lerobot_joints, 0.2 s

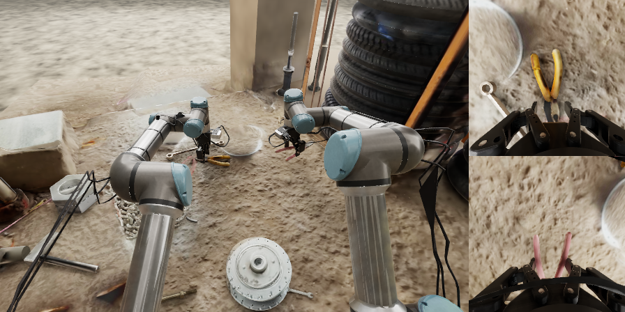R joints 92 -46 66 -114 -99 64, 777 -297 79, 7 -15 -99, 89 46 -1, 70. L joints -100 -156 -32 -82 90 -81, 838 126 16, 0 0 -100, -95 32 0, 65. Camera -142 69 855, 76 -7 -65, -9 -100 0
{"right_j1.pos": 92.0, "right_j2.pos": -46.0, "right_j3.pos": 65.8, "right_j4.pos": -113.7, "right_j5.pos": -99.2, "right_j6.pos": 64.5, "right_grip.pos": 80, "left_j1.pos": -100.2, "left_j2.pos": -156.3, "left_j3.pos": -32.0, "left_j4.pos": -81.5, "left_j5.pos": 89.9, "left_j6.pos": -81.3, "left_grip.pos": 74}

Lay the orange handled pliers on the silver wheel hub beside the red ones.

{"right_j1.pos": 95.7, "right_j2.pos": -58.3, "right_j3.pos": 83.9, "right_j4.pos": -119.5, "right_j5.pos": -99.5, "right_j6.pos": 67.3, "right_grip.pos": 45, "left_j1.pos": -100.1, "left_j2.pos": -156.6, "left_j3.pos": -32.1, "left_j4.pos": -81.1, "left_j5.pos": 89.9, "left_j6.pos": -81.2, "left_grip.pos": 62}
